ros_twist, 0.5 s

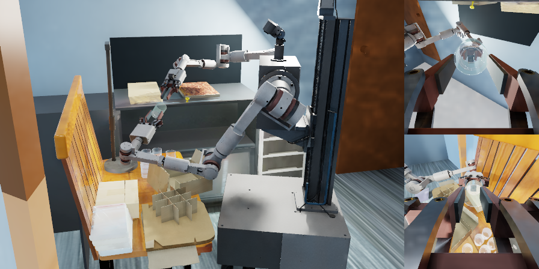R 522 -51 413, 15 89 -42, 99 -16 2, 23. L 545 47 355, -18 -92 35, 98 -19 0, 46. Camera 80 1769 897, 13 -93 -34, -99 -14 0

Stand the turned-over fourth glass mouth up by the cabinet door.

right_twist: {linear: {x: -0.002, y: 0.000, z: -0.005}, angular: {x: 0.01, y: 0.00, z: 0.00}}
right_gripper: {position: 0.024}
left_twist: {linear: {x: 0.026, y: 0.020, z: 0.017}, angular: {x: -0.11, y: 0.04, z: 0.07}}
left_gripper: {position: 0.000}
